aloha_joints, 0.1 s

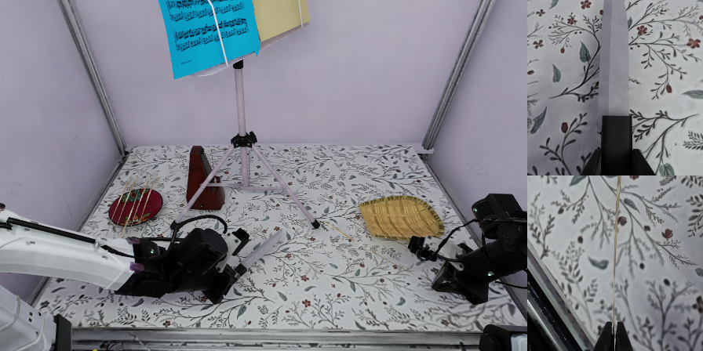R joints -3 54 34 -61 -20 -58, 151 -347 78, 16 33 -93, 84 -54 -5, 1. L joints -64 86 37 -3 -13 -17, 187 96 56, 47 -45 -76, -68 -73 1, 24. Camera -177 8 663, 76 2 -65, 2 -100 -2
[-1.122, 1.501, 0.642, -0.047, -0.226, -0.302, 0.26, -0.044, 0.940, 0.590, -1.073, -0.349, -1.015, 0.01]

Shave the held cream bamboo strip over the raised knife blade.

[-1.118, 1.514, 0.609, -0.008, -0.218, -0.279, 0.00, -0.047, 0.910, 0.628, -1.068, -0.369, -1.005, 0.00]
